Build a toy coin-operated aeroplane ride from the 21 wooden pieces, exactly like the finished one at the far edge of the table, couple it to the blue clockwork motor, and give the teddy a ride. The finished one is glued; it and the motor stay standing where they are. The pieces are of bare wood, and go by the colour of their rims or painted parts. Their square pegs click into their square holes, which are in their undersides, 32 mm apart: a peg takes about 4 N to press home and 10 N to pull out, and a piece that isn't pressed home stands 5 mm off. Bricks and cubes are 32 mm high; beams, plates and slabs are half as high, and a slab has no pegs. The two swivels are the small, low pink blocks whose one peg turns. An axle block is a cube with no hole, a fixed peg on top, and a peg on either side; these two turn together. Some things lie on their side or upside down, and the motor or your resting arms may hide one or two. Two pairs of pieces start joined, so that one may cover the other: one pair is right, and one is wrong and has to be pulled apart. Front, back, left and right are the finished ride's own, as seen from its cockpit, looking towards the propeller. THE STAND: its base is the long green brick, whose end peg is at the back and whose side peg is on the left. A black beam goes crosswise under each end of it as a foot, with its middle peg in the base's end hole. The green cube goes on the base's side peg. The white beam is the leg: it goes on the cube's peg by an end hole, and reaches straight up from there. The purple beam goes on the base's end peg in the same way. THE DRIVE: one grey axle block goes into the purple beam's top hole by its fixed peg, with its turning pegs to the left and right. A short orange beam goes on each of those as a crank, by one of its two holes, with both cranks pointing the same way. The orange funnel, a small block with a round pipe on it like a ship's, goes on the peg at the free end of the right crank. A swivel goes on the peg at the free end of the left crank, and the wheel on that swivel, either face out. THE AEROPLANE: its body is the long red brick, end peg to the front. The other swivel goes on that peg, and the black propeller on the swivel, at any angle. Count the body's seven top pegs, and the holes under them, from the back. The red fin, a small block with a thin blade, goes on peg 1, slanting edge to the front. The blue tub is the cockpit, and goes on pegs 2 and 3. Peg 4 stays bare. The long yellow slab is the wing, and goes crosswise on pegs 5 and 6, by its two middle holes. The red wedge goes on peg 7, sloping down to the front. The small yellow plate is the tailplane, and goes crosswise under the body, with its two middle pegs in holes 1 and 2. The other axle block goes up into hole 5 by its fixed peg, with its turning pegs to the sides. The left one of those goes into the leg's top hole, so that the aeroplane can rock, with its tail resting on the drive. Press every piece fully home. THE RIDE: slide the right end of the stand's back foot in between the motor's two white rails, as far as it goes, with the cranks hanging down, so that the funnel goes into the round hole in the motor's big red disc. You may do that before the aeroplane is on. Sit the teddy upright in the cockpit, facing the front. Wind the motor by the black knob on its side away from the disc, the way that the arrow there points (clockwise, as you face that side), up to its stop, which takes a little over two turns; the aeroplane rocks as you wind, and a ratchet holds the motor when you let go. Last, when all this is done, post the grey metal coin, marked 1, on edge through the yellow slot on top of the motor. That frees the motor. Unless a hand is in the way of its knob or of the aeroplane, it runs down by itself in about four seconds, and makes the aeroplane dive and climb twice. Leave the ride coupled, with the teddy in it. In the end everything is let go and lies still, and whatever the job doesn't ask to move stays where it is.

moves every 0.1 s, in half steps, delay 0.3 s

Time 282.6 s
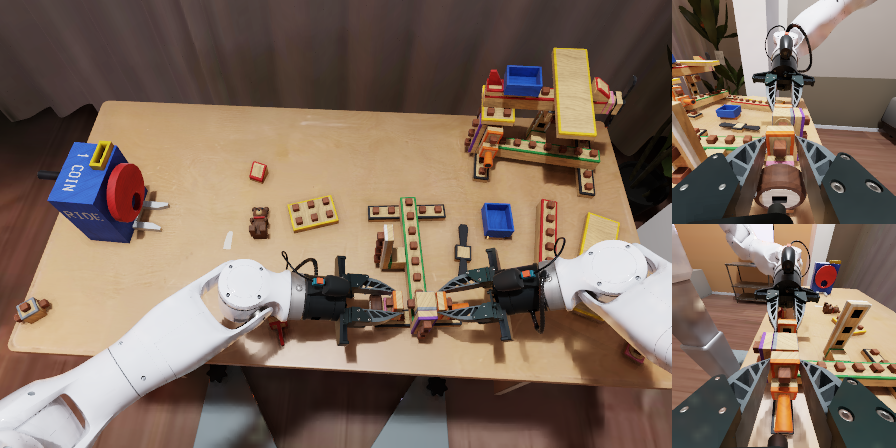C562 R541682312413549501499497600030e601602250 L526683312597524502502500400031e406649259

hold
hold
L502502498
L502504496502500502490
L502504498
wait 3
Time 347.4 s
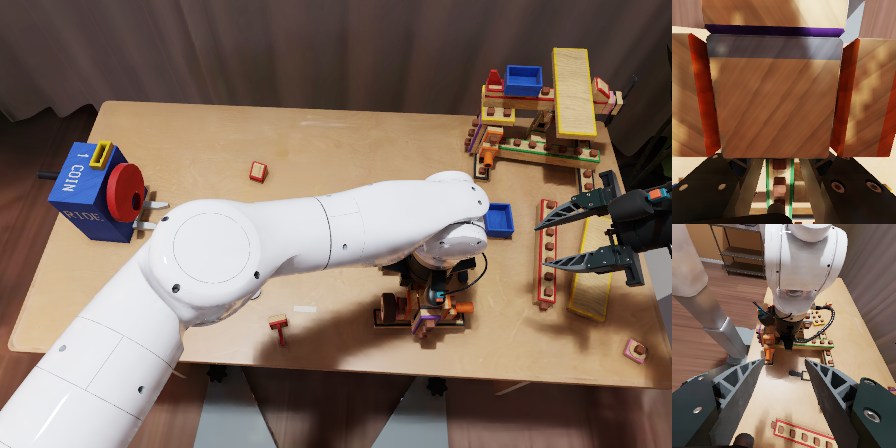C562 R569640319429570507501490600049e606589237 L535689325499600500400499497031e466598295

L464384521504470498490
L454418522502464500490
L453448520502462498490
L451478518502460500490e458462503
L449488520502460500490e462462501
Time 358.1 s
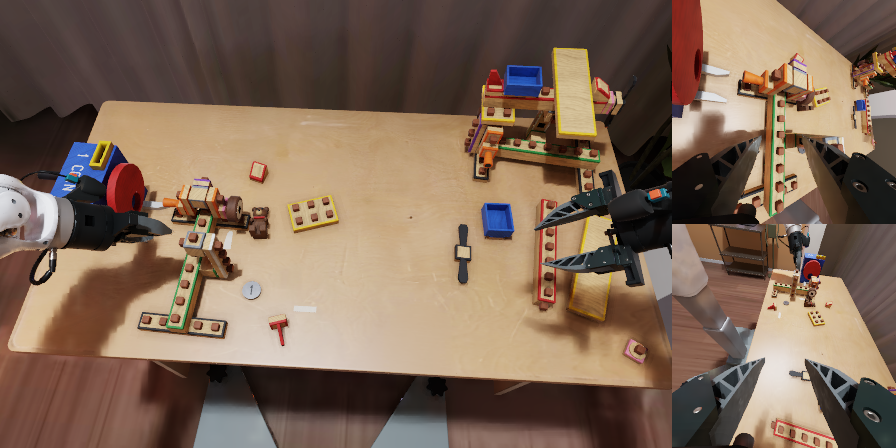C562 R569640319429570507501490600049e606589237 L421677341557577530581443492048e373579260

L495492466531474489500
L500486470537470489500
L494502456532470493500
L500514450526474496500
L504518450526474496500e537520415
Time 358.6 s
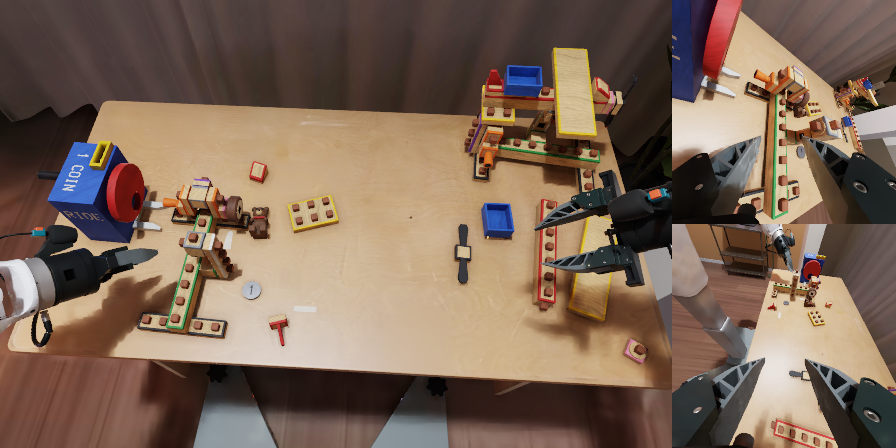C562 R569640319429570507501490600049e606589237 L418678332556559558577437491048e366606225

L510518453526478502500
L514522451525482510500
L515516461520488520500
L515516469514492527500
L516506477517494531500
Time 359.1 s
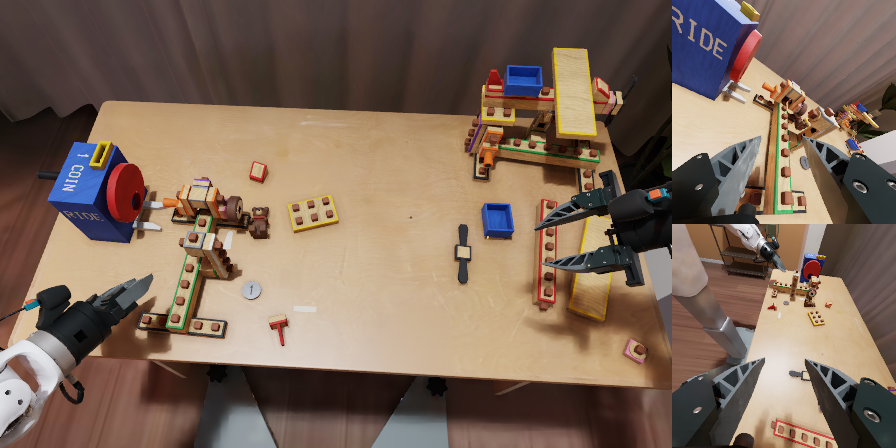C562 R569640319429570507501490600049e606589237 L417680321540540583580440490048e375615201

L518508476515496531500
L518508478515496531500
L516506479515496531500
L516506479515494531500
L515504483515494531500
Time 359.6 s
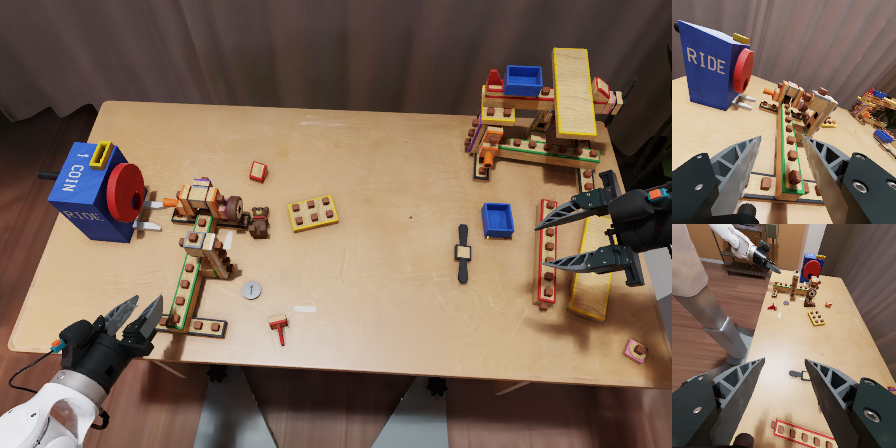C562 R569640319429570507501490600049e606589237 L420683315524534591594467488048e380617194

L521522486512496525500e520530496
L523534490510496519500e522538502
L519534492507498513500
L516526499504498506500
L510524503
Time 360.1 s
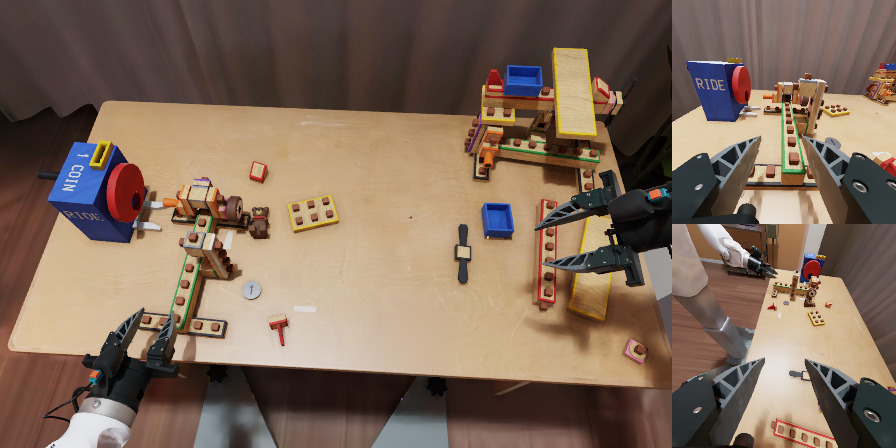C562 R569640319429570507501490600049e606589237 L424686310512528595599496489048e385622191

L508518503
L506514503
L506512503
L504512504
L504512504
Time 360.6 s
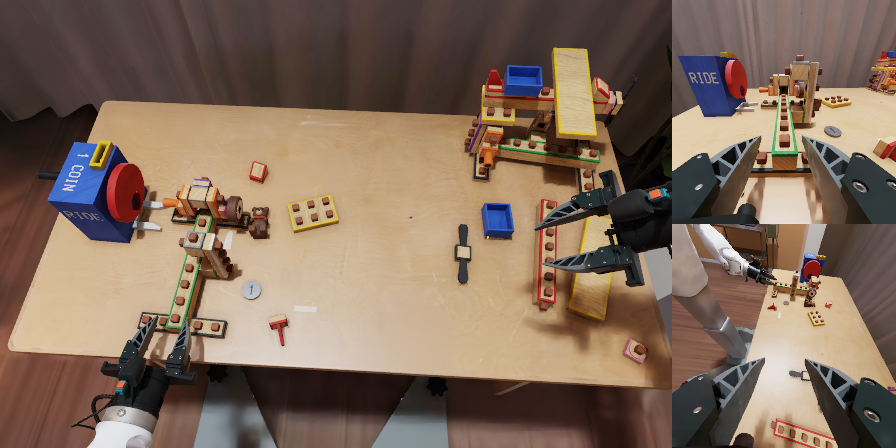C562 R569640319429570507501490600049e606589237 L427693309510526596599501489048e389628192

L506512503
L506508501
L504502502
hold
L500498504
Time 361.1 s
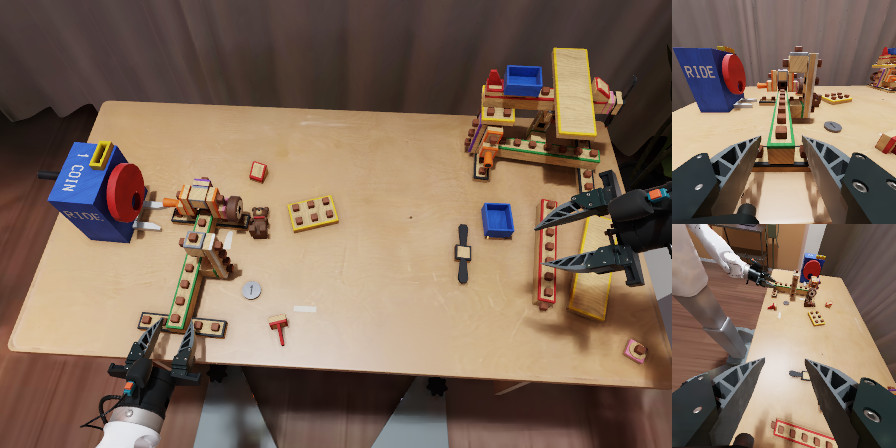C562 R569640319429570507501490600049e606589237 L428696309510526596599501490048e391630192

hold
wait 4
L501504518
L503508534
L502504528
L502504524500500498500
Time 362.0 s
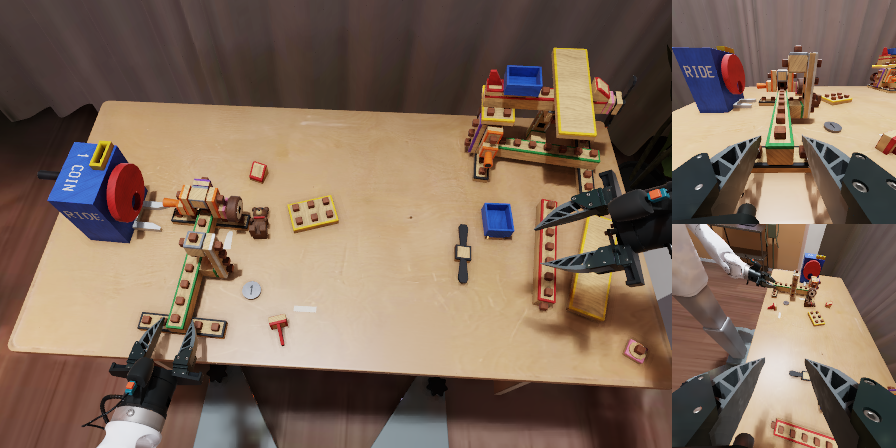C562 R569640319429570507501490600049e606589237 L428696310510526596599501490048e391631193

L504508526
L502504528
L502504522
L501504516
L501504514
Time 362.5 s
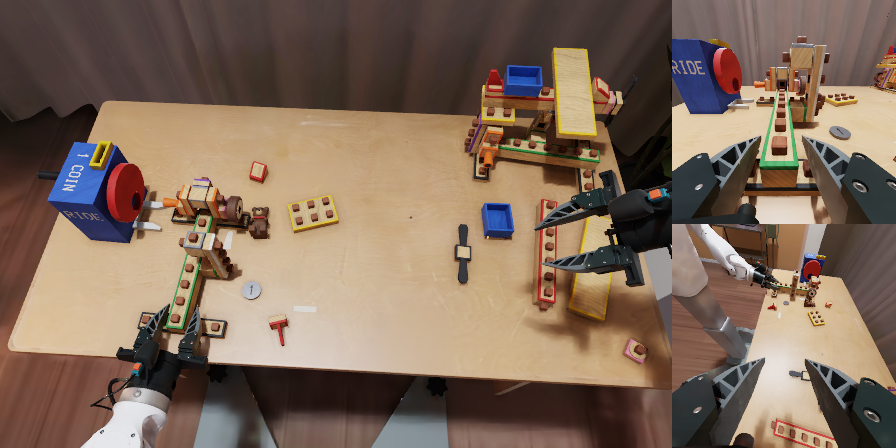C562 R569640319429570507501490600049e606589237 L429698317510526596599500490048e392636196

L501504514
L501504514
L503504514
L501502510500500500460
L500502504500500500460
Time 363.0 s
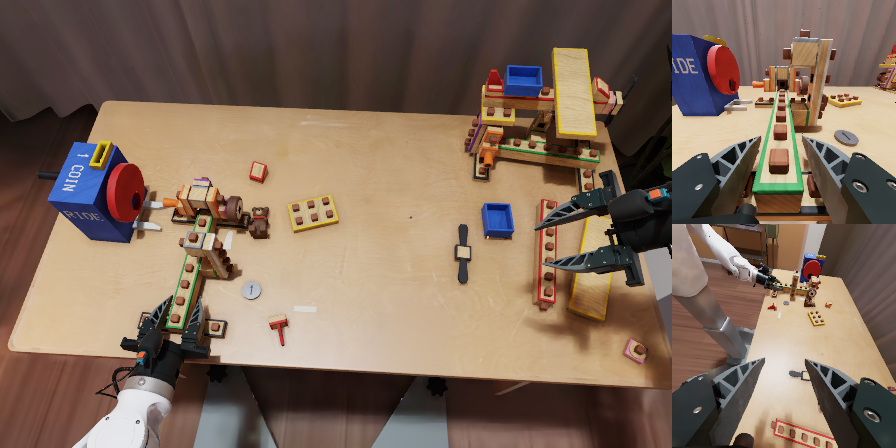C562 R569640319429570507501490600049e606589237 L430699321510526596599500490048e393638199

L500502500500500500465
L500502500500500500469
L500502500500500500469
L500502500500500500469
hold
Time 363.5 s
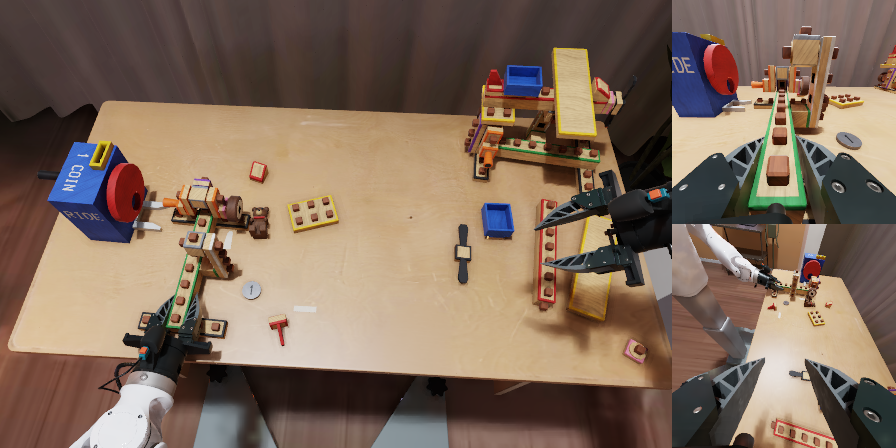C562 R569640319429570507501490600049e606589237 L430699322510526596599500490031e393639200

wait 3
L490502499
L480502500500498500490
L472502498
L468502499498496502490
L468502499
L468502499498496502490
L468502499
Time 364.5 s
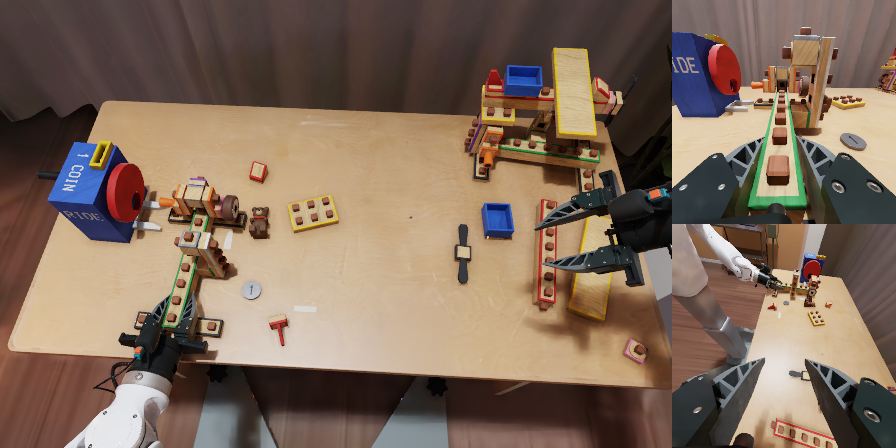C562 R569640319429570507501490600049e606589237 L427699323510525596600499490031e393639200

L468502499
L468502501
L468502501
L468502501
L472502498
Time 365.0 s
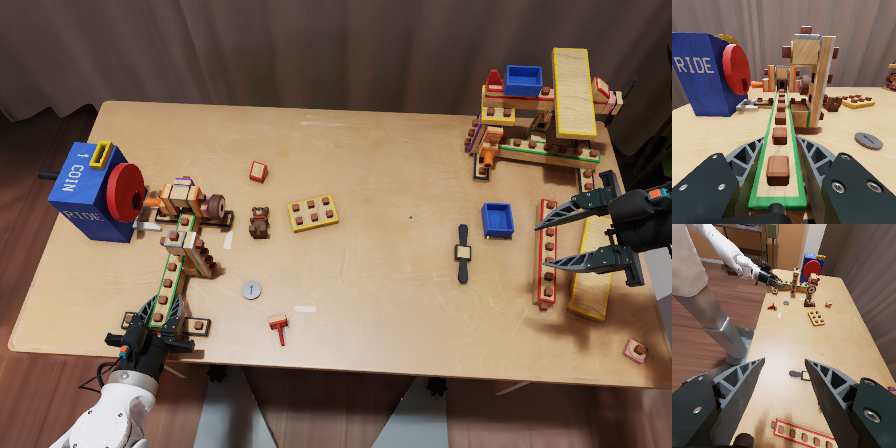C562 R569640319429570507501490600049e606589237 L421699323508526596600499491031e391637200

L476502498
L480502500
L480502500
L482502499
L482502497
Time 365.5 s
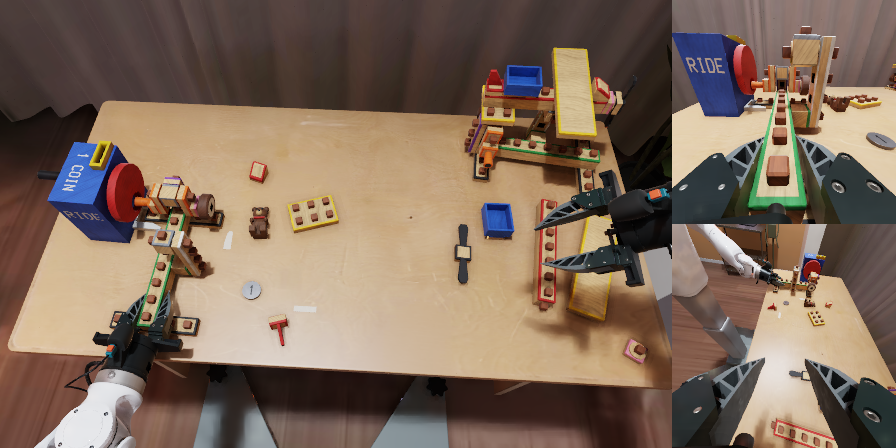C562 R569640319429570507501490600049e606589237 L416699323508526596600500491031e389635200

L484502497
L484502499
L488502499
L490502499
L492502499
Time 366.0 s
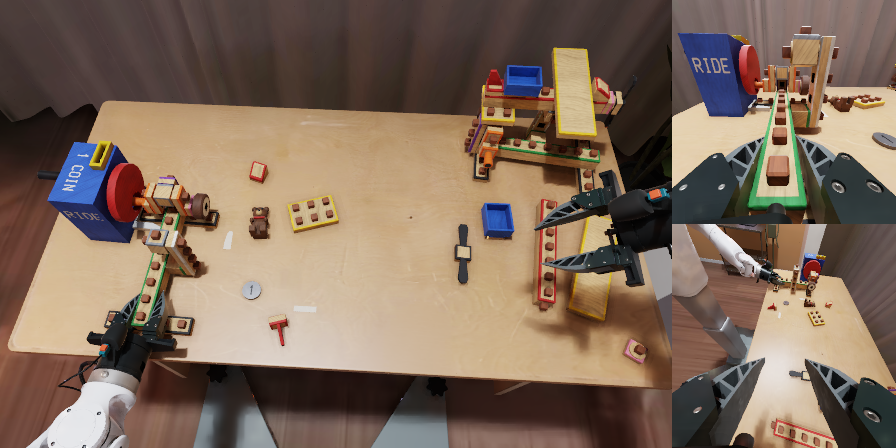C562 R569640319429570507501490600049e606589237 L414699323508526596600500491031e388634201

L492502499
L494502499
L496500498
hold
hold
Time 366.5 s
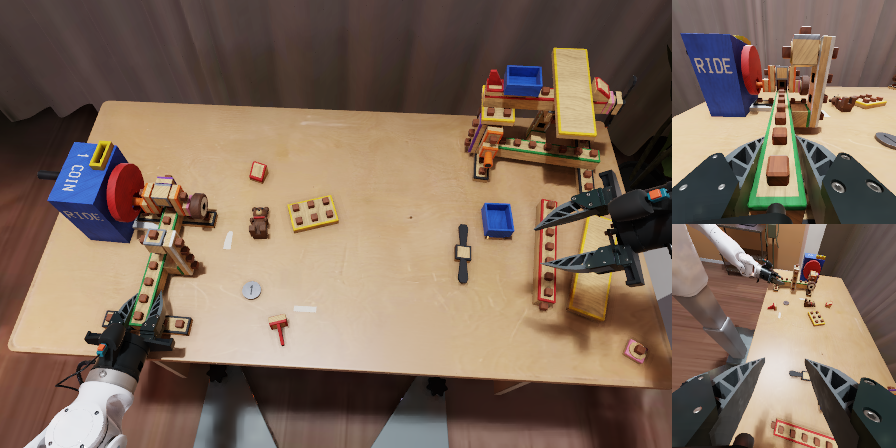C562 R569640319429570507501490600049e606589237 L413699323508526596600500492031e388634201

hold
L498500500500498500519
L498500500500498500519
L502500500500500500516
L508498499
L506498500
L504498502
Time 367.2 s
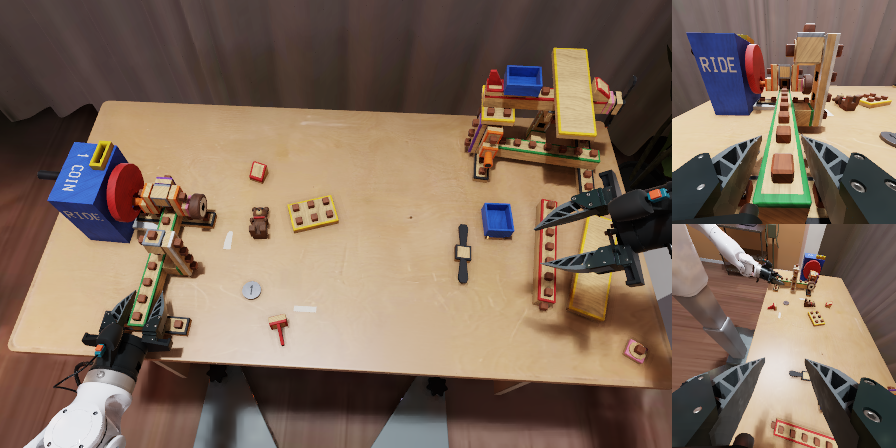C562 R569640319429570507501490600049e606589237 L412700323506526596600500493049e388634201

L504498502
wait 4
R518482501506506501500 L498494478
R538462499512512501500 L496488456
R538460497520512498511 L493490442
R524468496522506494511 L493488442
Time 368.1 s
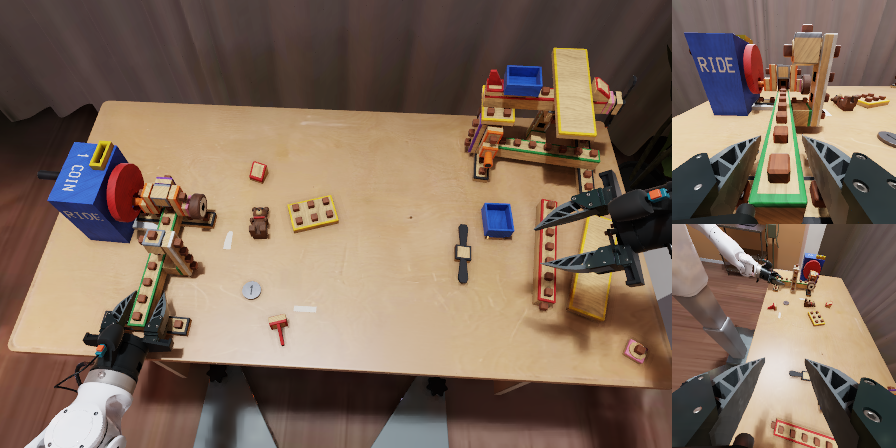C562 R569640319429570508501490599049e606589236 L412699323507526596600500492049e388633200

R485498491519492488506 L495494464
R453522490519480484500 L495502486
R455522490511482489500 L496500500
R457526490509484489500
R449532490515480485500
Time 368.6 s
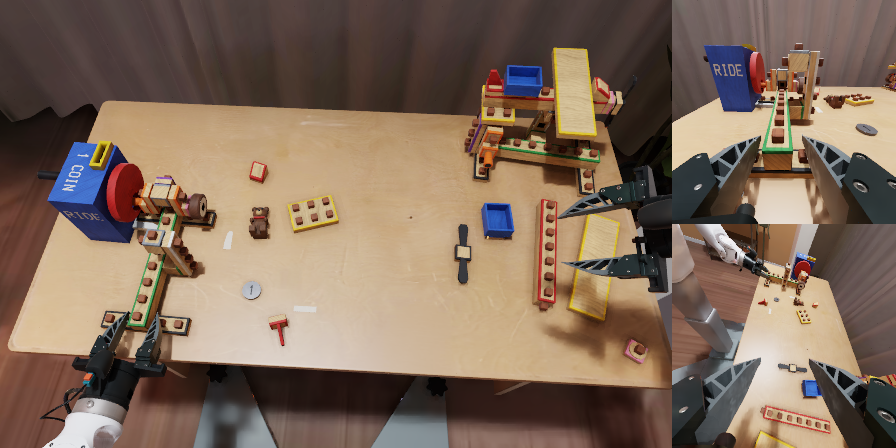C562 R572635318433572520501474596059e607589227 L412697312507526596600500492049e386627194

R455526488509482489500
R455526490509482487500
R447534492515478483500
R451524490509482489500
R453524488509482489500
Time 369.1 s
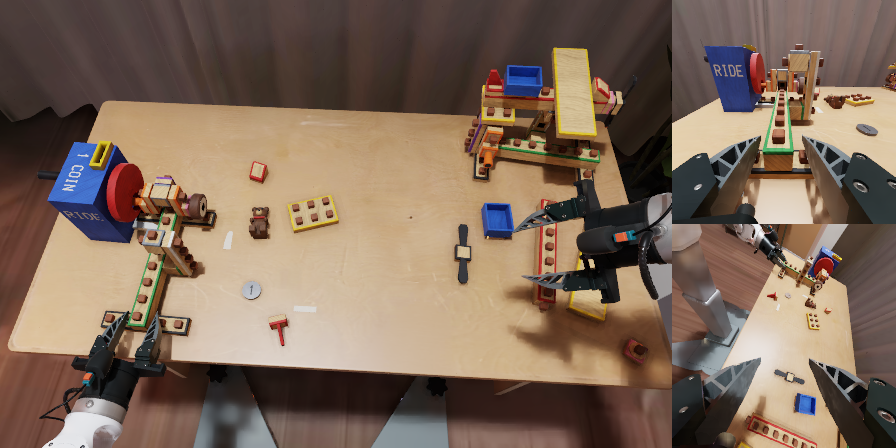C562 R561641316439577518483465592059e607589226 L412696312507526596600500492049e386627194

R447532490515478483500
R453526488509482489500
R453526490509482489500
R447534492513478483500
R451526488509482489500
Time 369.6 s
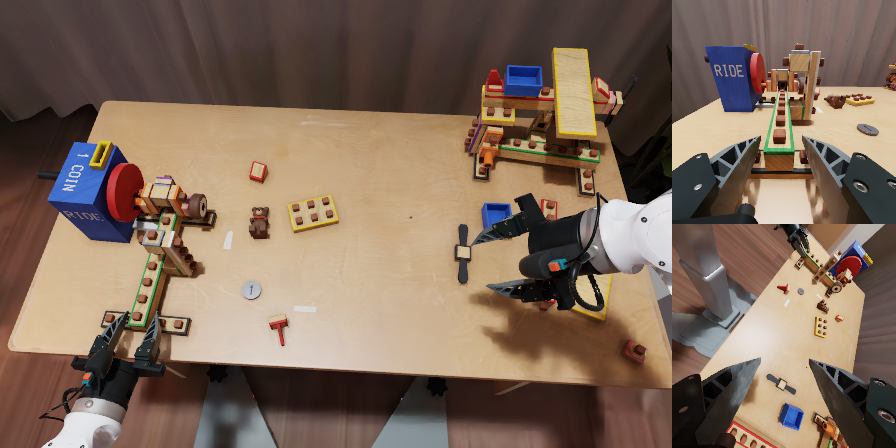C562 R548649314446583517461458582059e607590229 L412696312507526596600500492049e386627194

R451526488509482489500
R447534490515478483500
R453524488509482489500
R453524488509482489500
R445532492515478483500
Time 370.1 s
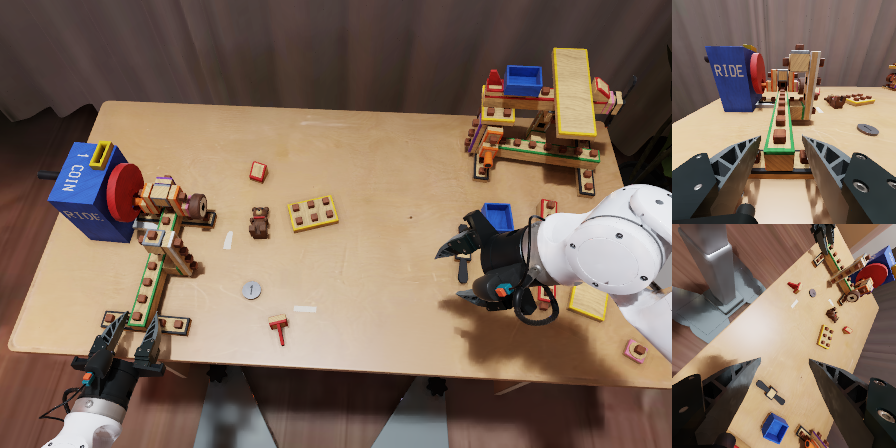C562 R537656313456587520443455569059e607590234 L412696312507526596600500492049e386627194

R449526486509482489500
R449526486507482489500e489518537
R445534492513478485500e484522549
R451528486507480489500
R451526484509480489500
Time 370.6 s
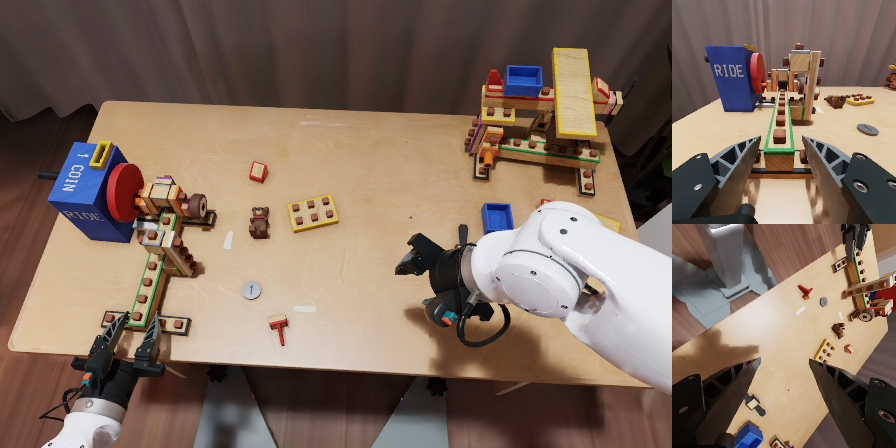C562 R526662312463590523428457555059e604591243 L412696312507526596600500492049e386627194

R445532490515478483500
R451526484507482489500
R451526486507482489500
R445532492515478483500
R451528484509480487500
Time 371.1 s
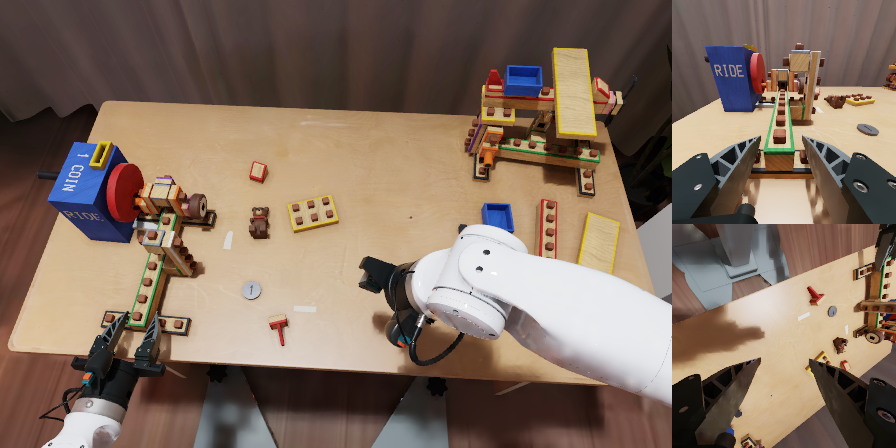C562 R515669310469592526416461538059e600594254 L412696312507526596600500492049e386627194

R449528484509480489500
R445532490513478485500
R453526486507482487500
R453528488509482487500e452528546
R445534492515478483500e438534553
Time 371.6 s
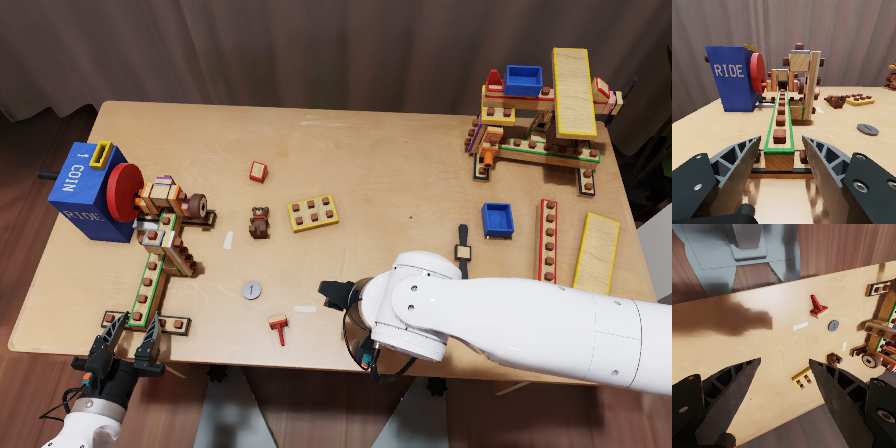C562 R502676309477592532406470518059e591598268 L412696312507526596600500492049e386627194

R451528484509482489500
R451526486509482489500
R447532490513478483500
R453526488509482487500
R459522489507484489500
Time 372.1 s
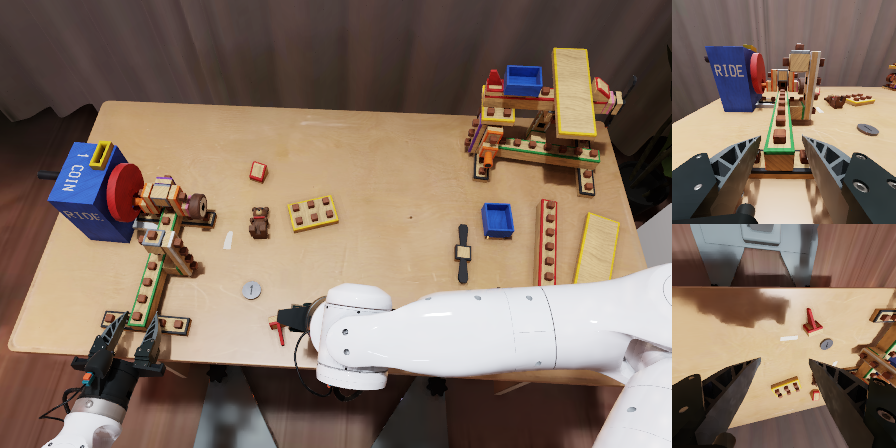C562 R491682307481591538402479502059e579603279 L412696312507526596600500492049e386627194

R463522495509486489500
R463522491509486489500
R469518491507488491500
R481512494504492496500e467488517
R486510497502494496500e469482515
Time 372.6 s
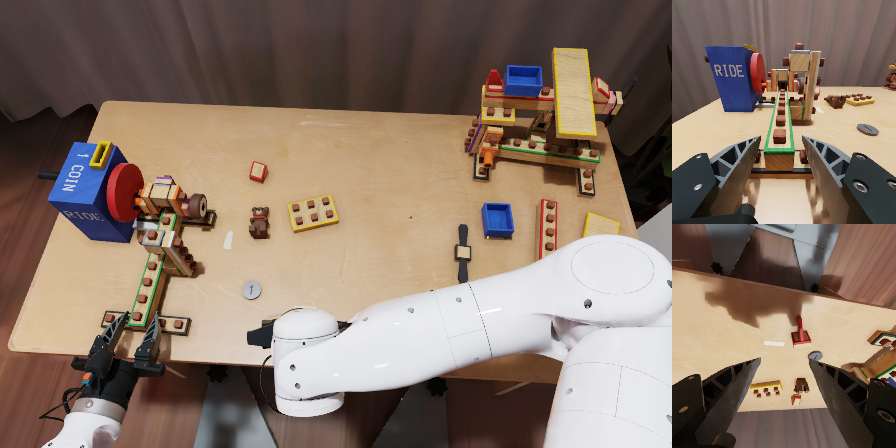C562 R481688306485589544401491486059e565606287 L412696312507526596600500492049e386627194

R486506503504494496500
R484506499506494496500
R488508499506496496500
R488508497504496496500
R488508497502494496500e471486510
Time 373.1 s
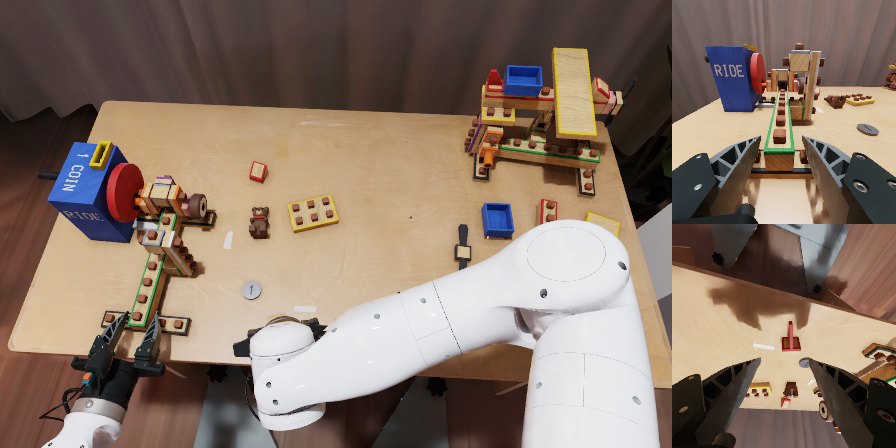C562 R476690305487588546402496479059e556605291 L412696312507526596600500492049e386627194

R490506499e473482510
R494502502
hold
hold
hold
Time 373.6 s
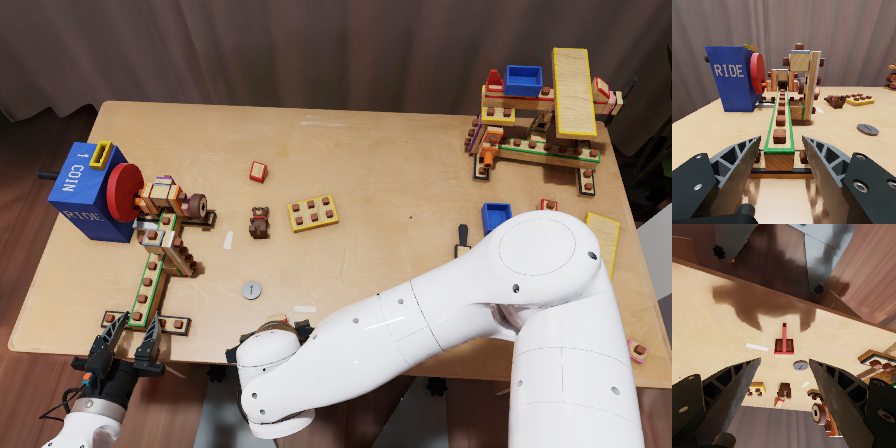C562 R474692304487587547403499476059e551603293 L412696312507526596600500492049e386627194

hold
R499514510502502500500
R497530518
R499524512
R501522510
R497522512502500500500
R499524510e486504501
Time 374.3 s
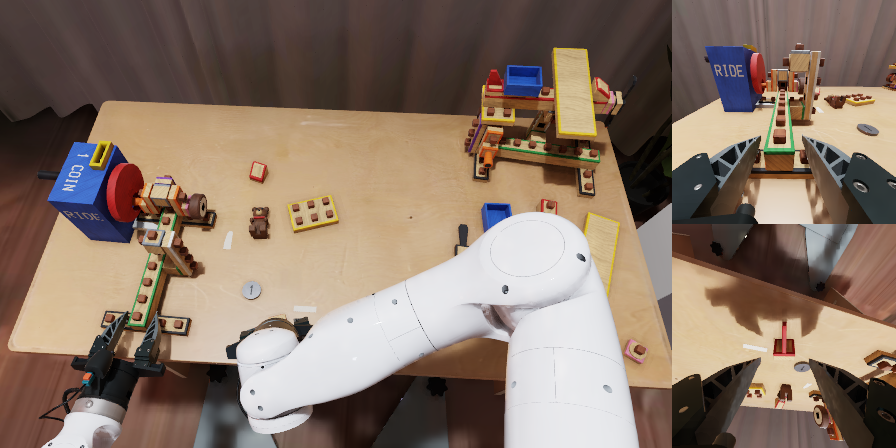C562 R473696307488587548403500477059e549605293 L412696312507526596600500492049e386627194

R499520506e486502501
R499514508
R499512510
R499514506
R500514504
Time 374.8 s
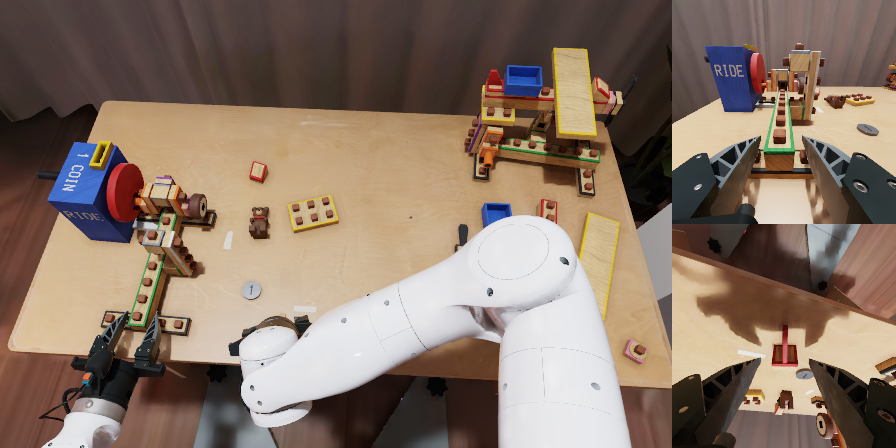C562 R473700309488586549403500477059e547606293 L412696312507526596600500492049e386627194

R498512504
R498508502500500500460
R498504500500500500460
R500502498500500500460
R500500498500500500471
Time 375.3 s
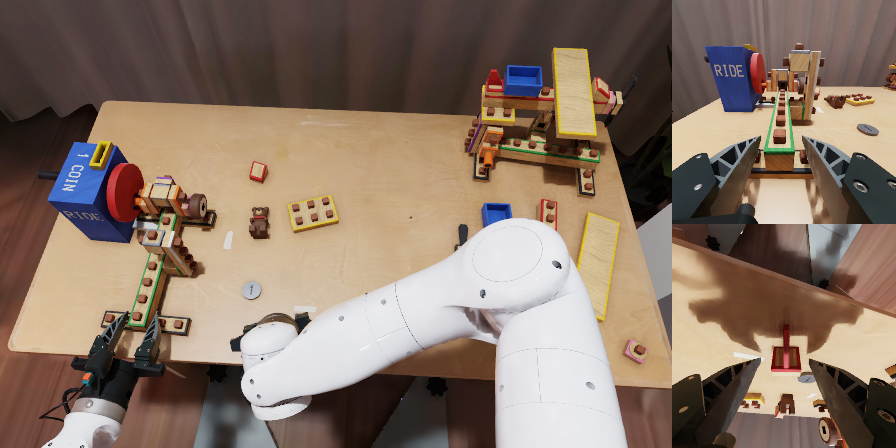C562 R473703311488586549403500477053e546607293 L412696312507526596600500492049e386627194

R500500498500500500471
R500500500500500498471
hold
hold
hold
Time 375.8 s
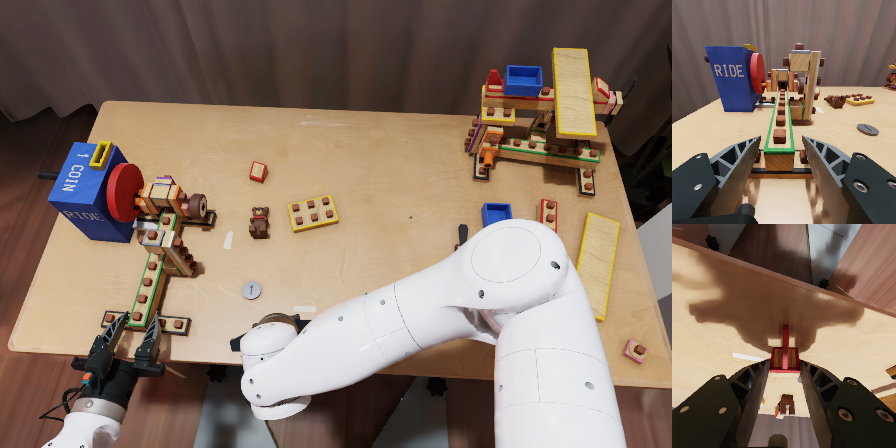C562 R472703311488586549403500477030e546607293 L412696312507526596600500492049e386627194

hold
R502474500498502502490
R504446500
R521450514493508511490
R536468521486514521490
R555482530482522524490
R559484529480524526490
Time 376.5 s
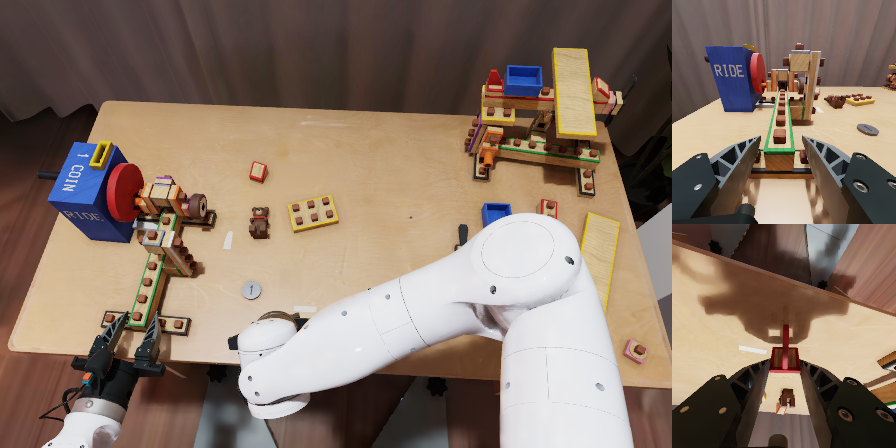C562 R473698310487587547402498478030e550605292 L412696312507526596600500492049e386627194

R559486529480524526490
R559486529482524526490
R559486529482522526490
R558488527480522526490
R561488529480524526490
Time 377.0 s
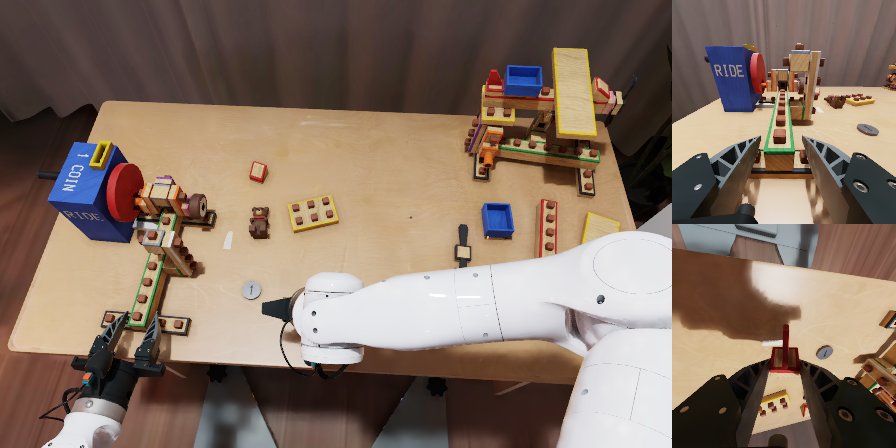C562 R486693316473590534404472500030e573602283 L412696312507526596600500492049e386627194

R561488529482524526490
R561490529482526526490
R561490529482526526490
R561492529484526523490
R561492529484526523490
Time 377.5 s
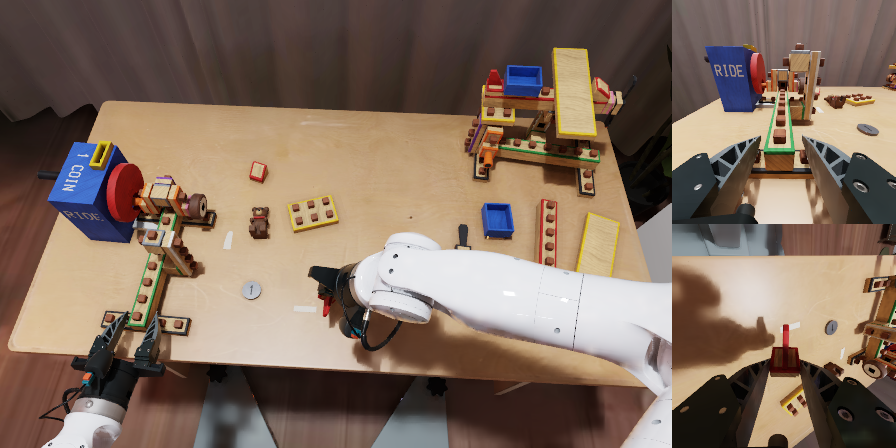C562 R497690320458588524414453521030e587601272 L412696312507526596600500492049e386627194

R558494527484528525490e528512456
R559494529486528525490e525514458
R558498525486528525490
R558498525488530523490
R558498525488530523490
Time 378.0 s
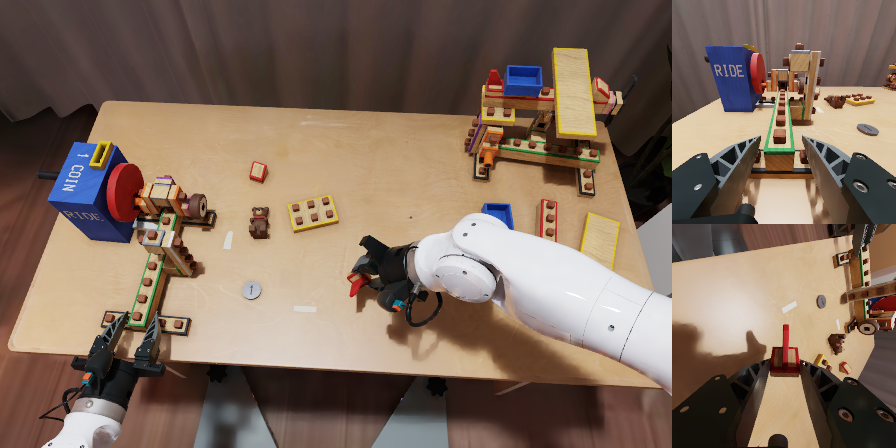C562 R510688327443580521434441547030e595601262 L412696312507526596600500492049e386627194

R558498525486528523490
R558498525488530521490
R556498525488530523490
R556498523488528523490
R560500525488530521490
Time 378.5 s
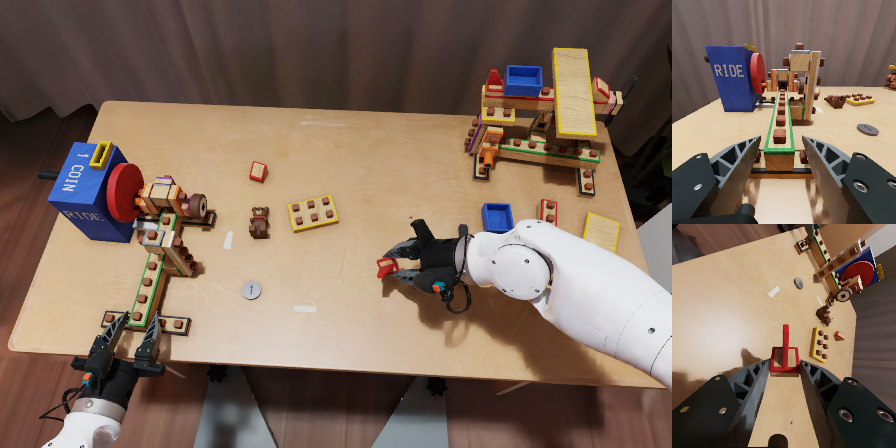C562 R524686333432568529466436569030e599603254 L412696312507526596600500492049e386627194

R558498525490532521490
R558498523490532521490
R556498523490532521490
R556498523492532519490
R556498523492532519490
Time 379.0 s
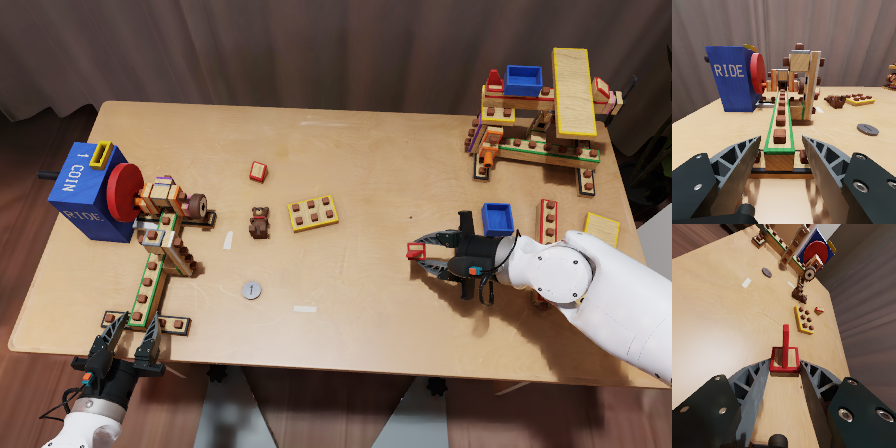C562 R537685339428556541500441581030e601604250 L412696312507526596600500492049e386627194

R558498521492532519490
R558500521491534517490
R556500521491534517490
R556498521493534517490e504510480
R556498523493534515490e504510480
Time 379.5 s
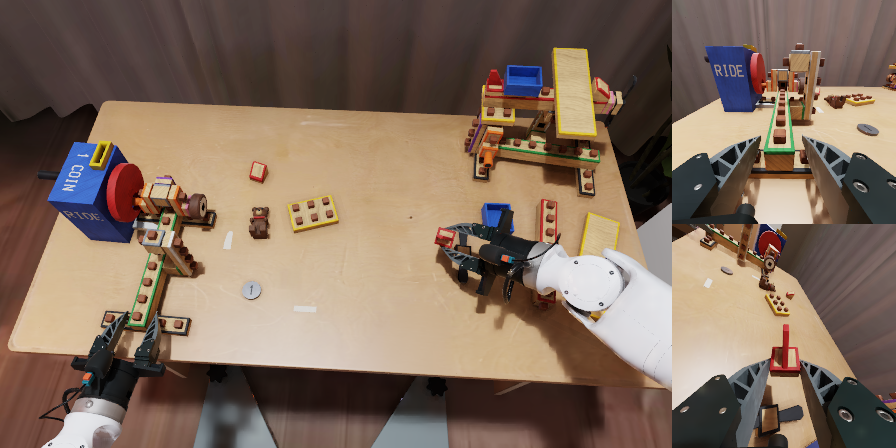C562 R549684345432548556531450581030e602605247 L412696312507526596600500492049e386627194

R556500521491536515490
R556500521491536517490
R556498519493534517490
R556500519493534515490
R556502521493536513490
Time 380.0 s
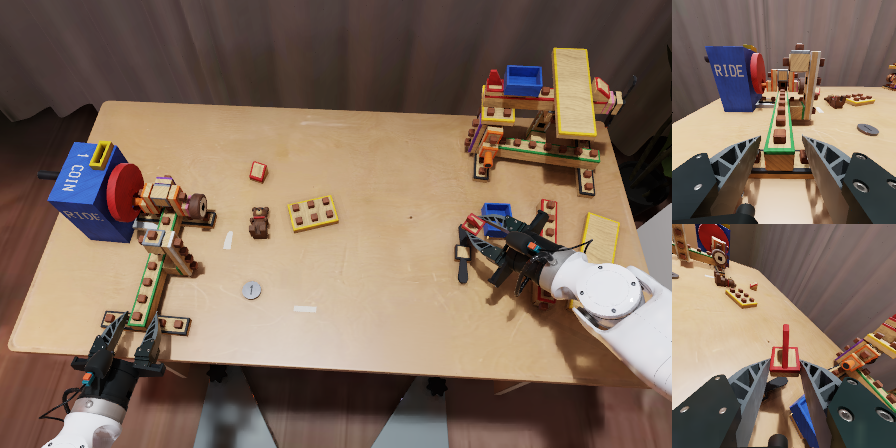C562 R563683351446543572562462569030e603606243 L412696312507526596600500492049e386627194

R556502521493536513490
R554502522493536513490
R554500522495536512490
R552500522495534512490
R552504522495536510490
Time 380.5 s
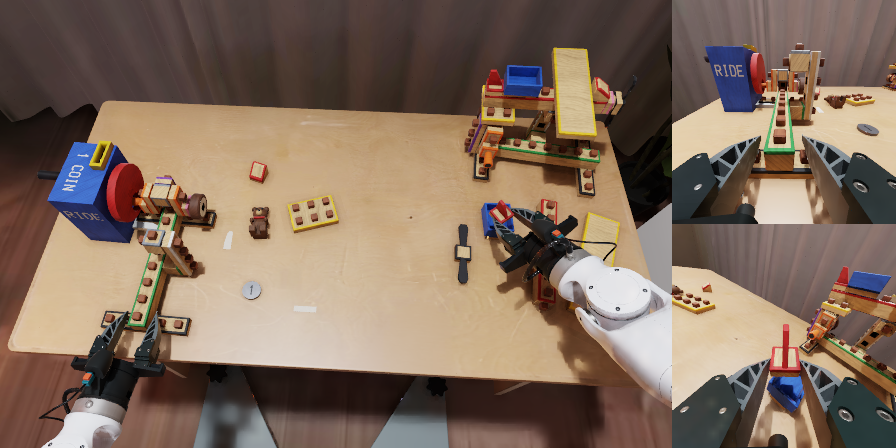C562 R577684357466542584585476547030e603607241 L412696312507526596600500492049e386627194

R552504524495536510490
R548504522495534510490
R552504524495536510490
R548504522495534510490
R527502516497520506490
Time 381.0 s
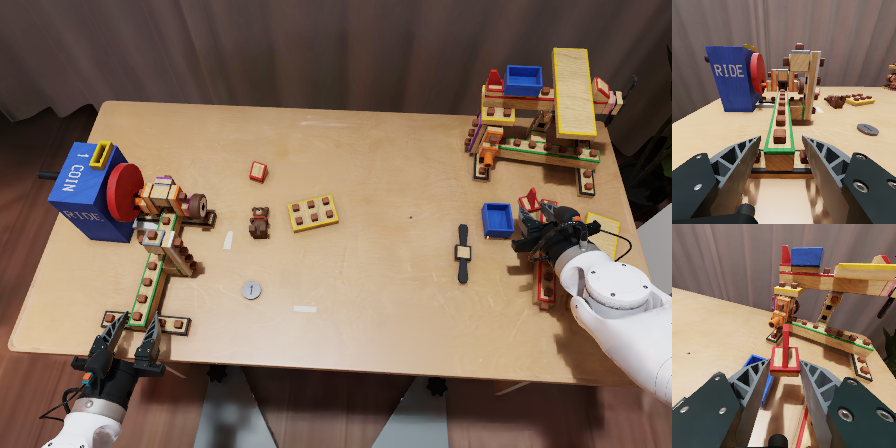C562 R592684362490544589598488517030e603608242 L412696312507526596600500492049e386627194

R523500514498516504490
R527500514498520504490
R525498514498518504490e494514504
R519498512498514504490e494514504
R512502505498508504490
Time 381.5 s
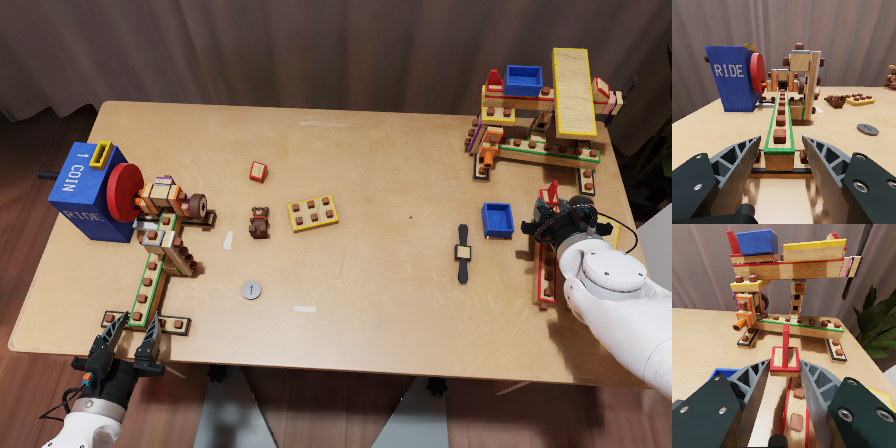C562 R602686366508547588600495493030e601609245 L412696312507526596600500492049e386627194

R508502503498508502490
R512500505498508502490
R511500507498508504490
R515498509498510502490
R513498509500510502490
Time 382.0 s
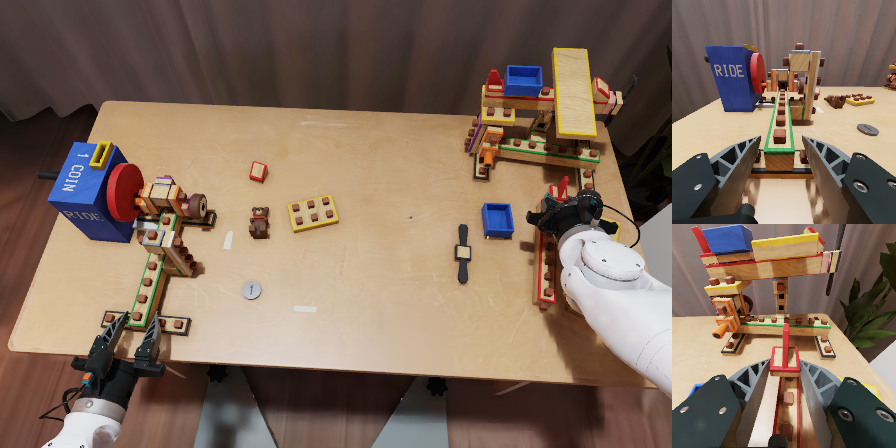C562 R606686368516549586598498483030e600611246 L412696312507526596600500492049e386627194

R507496507500506502490
R502498504
R500498504
R500498502
R502496502
